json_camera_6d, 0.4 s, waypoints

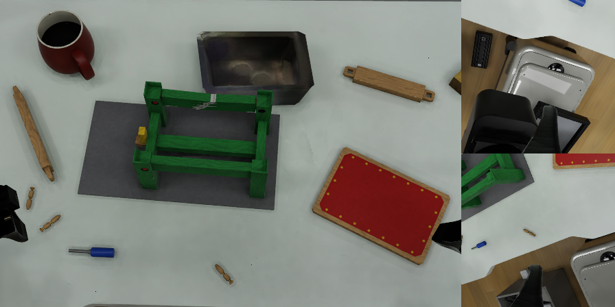R 250 107 661, -42 0 91, 71 62 33, 75. L -263 96 684, 21 38 90, 92 -39 -5, 67. Camera 955, 0 -40 -92
{"right": {"position": [0.250, 0.107, 0.661], "rotation": [0.563, -0.786, 0.256, 0.713, 0.618, 0.331], "gripper": 0.075}, "left": {"position": [-0.263, 0.096, 0.684], "rotation": [-0.334, -0.835, 0.437, 0.918, -0.394, -0.051], "gripper": 0.067}}

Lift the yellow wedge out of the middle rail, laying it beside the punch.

{"right": {"position": [0.215, 0.089, 0.695], "rotation": [0.675, -0.497, 0.546, 0.481, 0.857, 0.185], "gripper": 0.064}, "left": {"position": [-0.242, 0.055, 0.753], "rotation": [-0.527, -0.537, 0.659, 0.752, -0.655, 0.067], "gripper": 0.051}}
